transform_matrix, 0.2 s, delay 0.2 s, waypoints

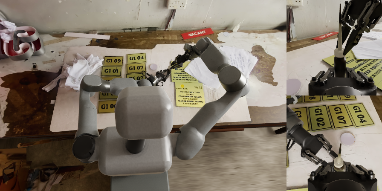R 598 -269 95, 14 51 -85, 98 -18 6, 27. L 602 -265 39, 66 -70 -29, -73 -69 0, 29. Camera -139 -24 1092, 46 -3 -89, -5 -100 1
right matrix: 0.122 0.982 0.143 0.598 0.843 -0.178 0.507 -0.269 0.524 0.059 -0.850 0.095; gripper: 0.027
left matrix: 0.196 -0.727 0.658 0.602 -0.214 -0.686 -0.695 -0.265 0.957 -0.005 -0.290 0.039; gripper: 0.029

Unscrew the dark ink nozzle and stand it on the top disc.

right matrix: 0.106 0.986 0.125 0.624 0.847 -0.155 0.508 -0.254 0.521 0.052 -0.852 0.146; gripper: 0.010
left matrix: 0.194 -0.730 0.655 0.602 -0.220 -0.683 -0.696 -0.264 0.956 -0.009 -0.293 0.039; gripper: 0.015
